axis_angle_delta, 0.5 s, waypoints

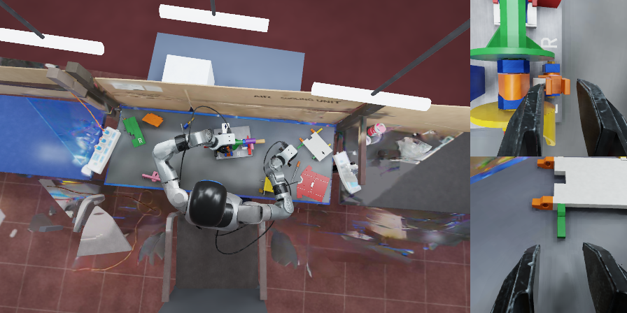R 316 -324 35, 63 -60 -50, -66 -75 7, 29. L 259 -4 109, -5 -51 -86, -95 -24 19, 21. Camera 55 -72 1270, 15 2 -99, 15 -99 0

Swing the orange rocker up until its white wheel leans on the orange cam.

right position: 0.5 -0.9 0.1; rotation: -0.01 -0.02 -1.00 1.8; gripper: 3.0
left position: 0.6 -0.4 0.5; rotation: -0.70 -0.72 -0.04 1.2; gripper: 2.1
